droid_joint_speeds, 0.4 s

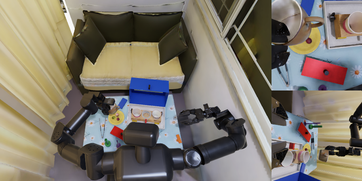R joints 76 -105 -27 -77 -80 -53 77, 332 -322 251, -4 95 -32, 100 4 1, 36. L joints -47 53 -48 -104 -13 24 -89, 449 236 179, -4 -25 -97, -96 26 -3, 5. Camera -143 45 1392, 54 -3 -84, -5 -100 1

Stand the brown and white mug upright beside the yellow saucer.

[-0.06, 0.04, 0.01, -0.11, 0.06, 0.04, -0.07, 0.56, -0.08, -0.03, -0.17, 0.13, -0.26, -0.06, 0.01, 1.00]
